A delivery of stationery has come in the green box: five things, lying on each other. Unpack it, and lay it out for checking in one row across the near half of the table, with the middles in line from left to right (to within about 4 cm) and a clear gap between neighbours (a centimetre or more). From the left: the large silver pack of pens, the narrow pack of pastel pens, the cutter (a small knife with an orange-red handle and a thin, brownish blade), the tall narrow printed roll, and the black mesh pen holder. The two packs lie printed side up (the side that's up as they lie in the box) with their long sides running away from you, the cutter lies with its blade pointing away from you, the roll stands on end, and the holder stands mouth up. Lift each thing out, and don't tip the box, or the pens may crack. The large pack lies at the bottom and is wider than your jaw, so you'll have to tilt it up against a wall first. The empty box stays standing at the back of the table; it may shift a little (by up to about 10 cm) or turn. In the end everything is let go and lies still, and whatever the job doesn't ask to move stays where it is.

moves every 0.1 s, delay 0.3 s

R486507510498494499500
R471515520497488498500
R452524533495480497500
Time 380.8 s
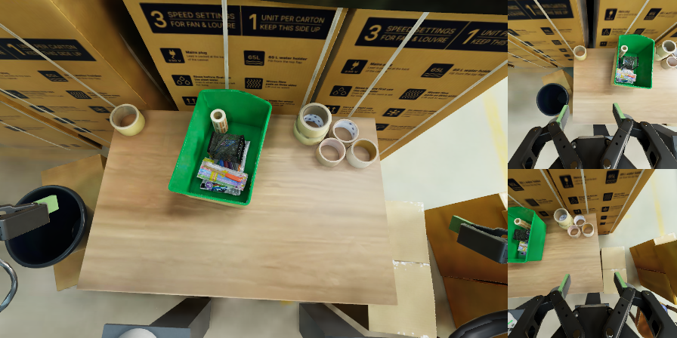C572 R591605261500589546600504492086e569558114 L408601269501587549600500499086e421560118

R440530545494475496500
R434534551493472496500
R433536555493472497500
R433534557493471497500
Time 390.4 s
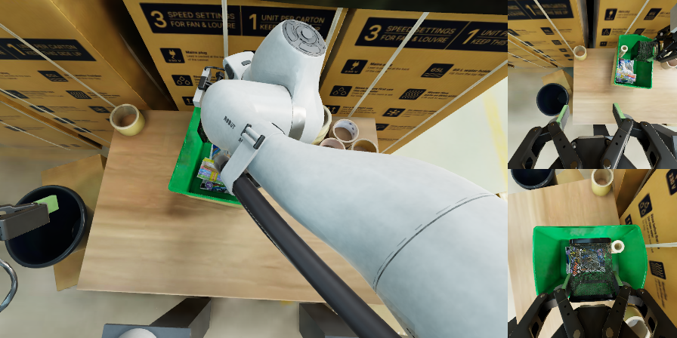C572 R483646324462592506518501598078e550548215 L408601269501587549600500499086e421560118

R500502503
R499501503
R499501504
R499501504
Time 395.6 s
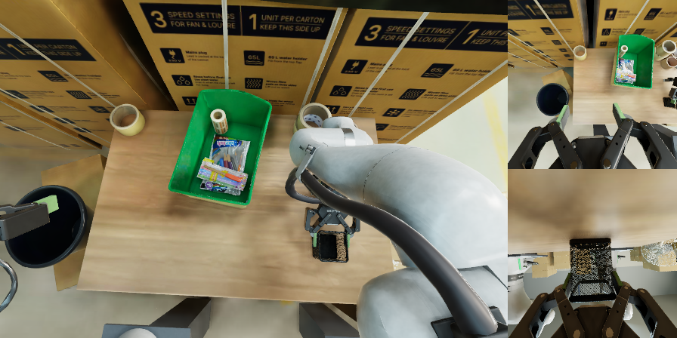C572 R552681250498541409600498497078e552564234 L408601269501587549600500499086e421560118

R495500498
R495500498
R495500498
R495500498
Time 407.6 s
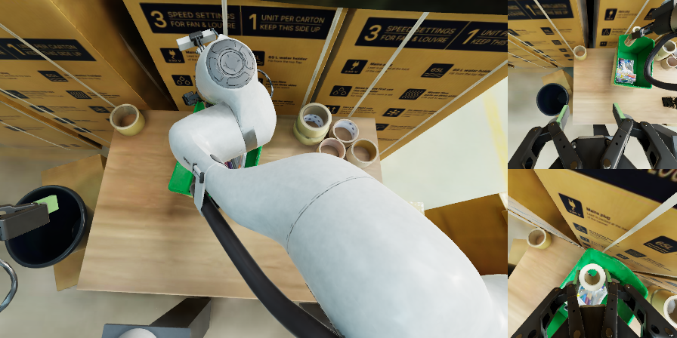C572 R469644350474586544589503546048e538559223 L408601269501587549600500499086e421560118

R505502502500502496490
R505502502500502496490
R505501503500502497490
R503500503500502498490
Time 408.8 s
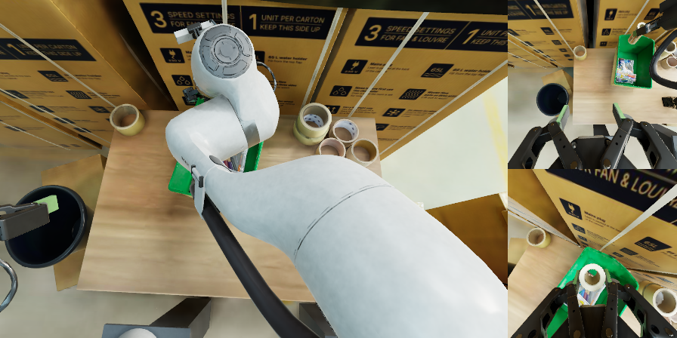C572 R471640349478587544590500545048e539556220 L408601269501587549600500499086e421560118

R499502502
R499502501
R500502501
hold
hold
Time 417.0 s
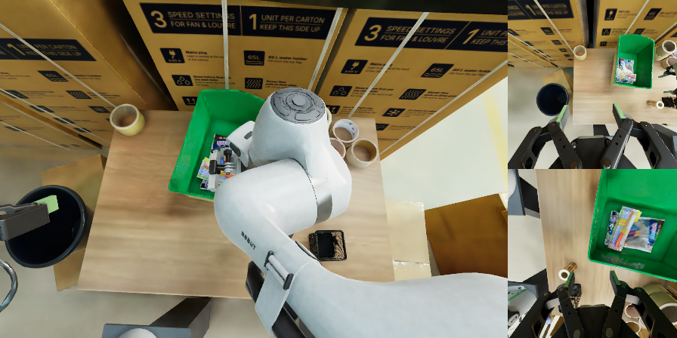C572 R498653284487599489501511599072e559537196 L408601269501587549600500499086e421560118

R473507535503515494500
R484505521501508497500
R491503511500504499500
R494501506
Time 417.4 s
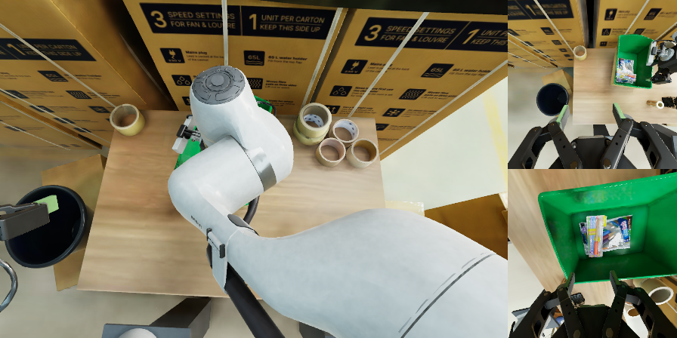C572 R484655301499600500533501594072e550544209 L408601269501587549600500499086e421560118

R495501503
R494501501
R495502501
R496503501
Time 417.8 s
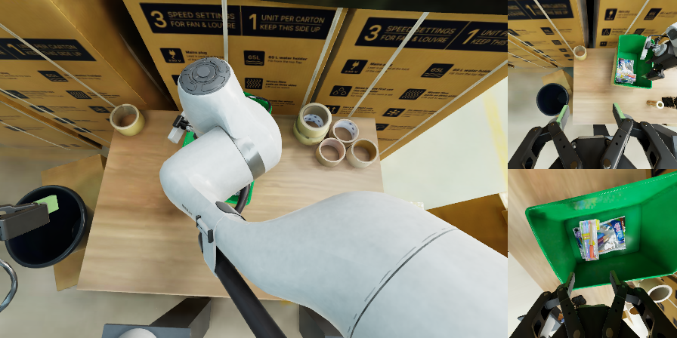C572 R483655304500600500537500593072e548547212 L408601269501587549600500499086e421560118

R498502501
hold
hold
hold
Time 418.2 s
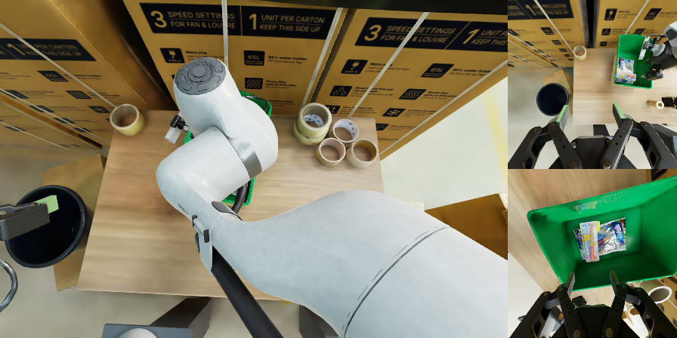C572 R481655304500600500536500593072e547547213 L408601269501587549600500499086e421560118

hold
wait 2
R501510499500500500461
R501521499500500500461
R500532499500500500464
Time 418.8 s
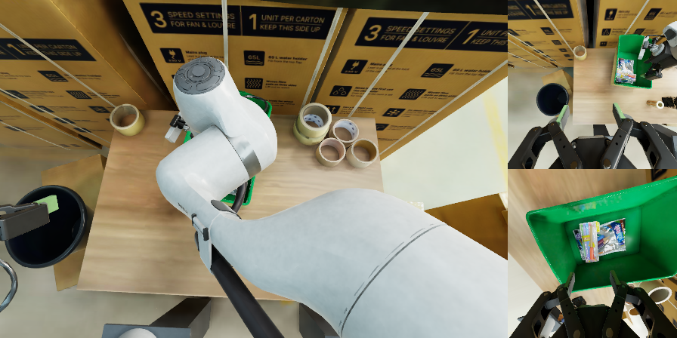C572 R481656304500600500536500593072e546548213 L408601269501587549600500499086e421560118

R500539500501500500474
R499541501502501501483
R499541501502501501493
R499539501
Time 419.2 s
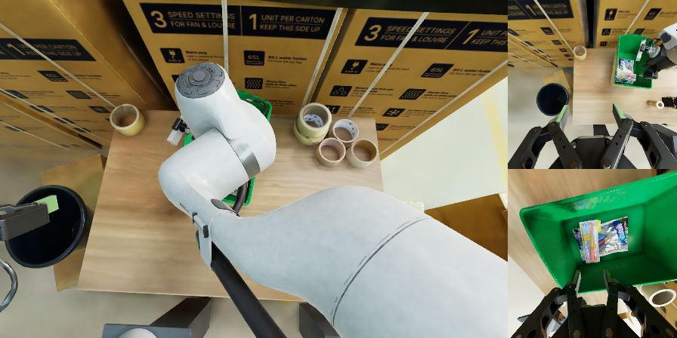C572 R482662304501600498536501593039e545549215 L408601269501587549600500499086e421560118

R499538501
R499536501
R499532501
R499526501
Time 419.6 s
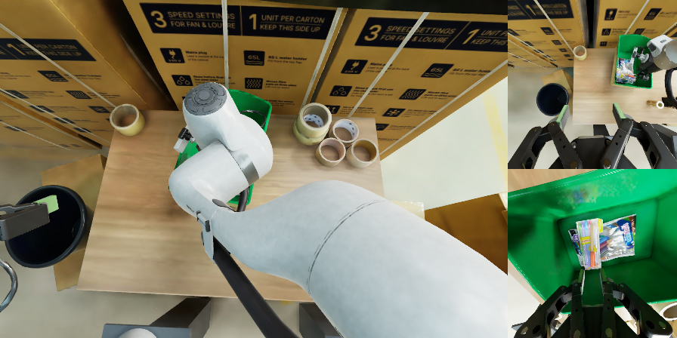C572 R482672304502600498537501593032e543553218 L408601269501587549600500499086e421560118

R499521501502501501500
R499517501502501501500
R499515501503501502500
R499513502503501502500
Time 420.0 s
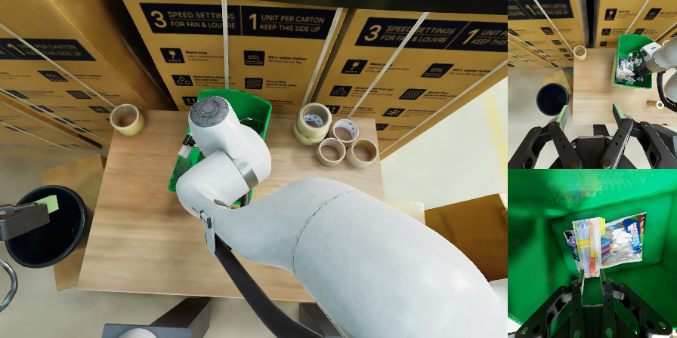C572 R482682304502600498537502593032e541556222 L408601269501587549600500499086e421560118

R499511501502501502500
R500510500
R499510500
R499511501
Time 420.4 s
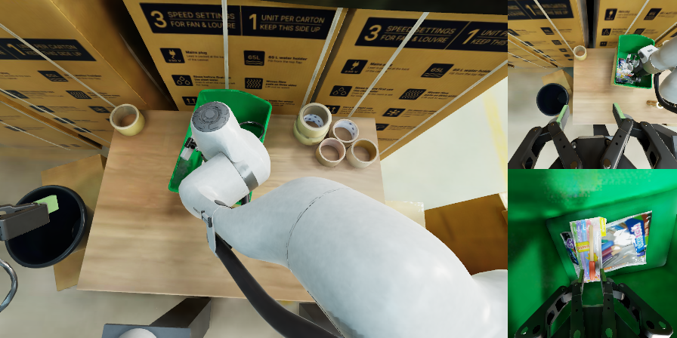C572 R482685304502600498537501593032e540558223 L408601269501587549600500499086e421560118

R499509501503501502500
R499506501503501502500
R499504501
R500502500
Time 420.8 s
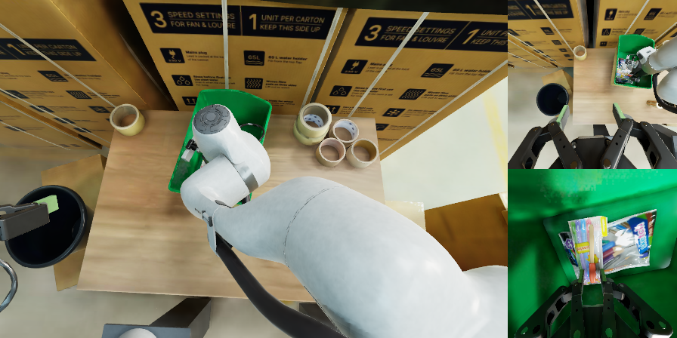C572 R482688304502600498537502593032e540559224 L408601269501587549600500499086e421560118

R500502500
R500502500
R501502499
R501501498
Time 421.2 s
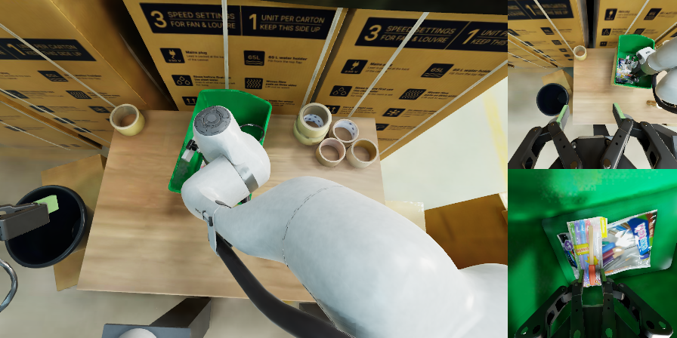C572 R481688304501600498538501593032e540559224 L408601269501587549600500499086e421560118

R501499498
R501498499
R501497499
R501497499
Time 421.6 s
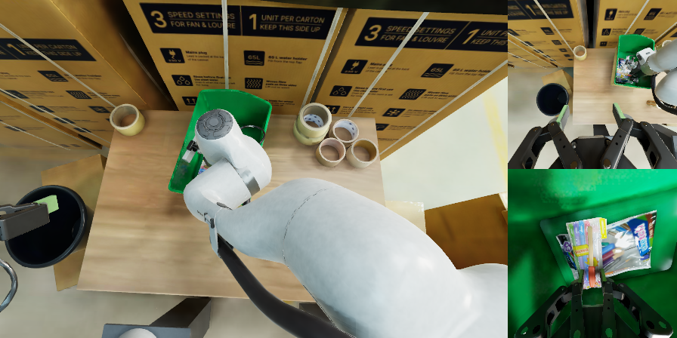C572 R481690304500600500538500592032e540559224 L408601269501587549600500499086e421560118

R501497499
R501498499
hold
hold
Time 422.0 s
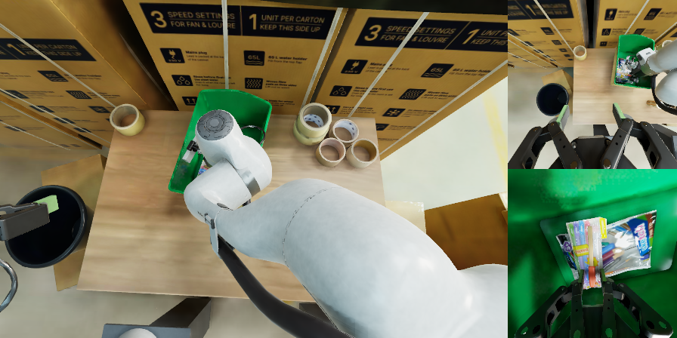C572 R481689304500600500538500592032e540559224 L408601269501587549600500499086e421560118

hold
hold
R500500500499499499468
R500500500499499499468
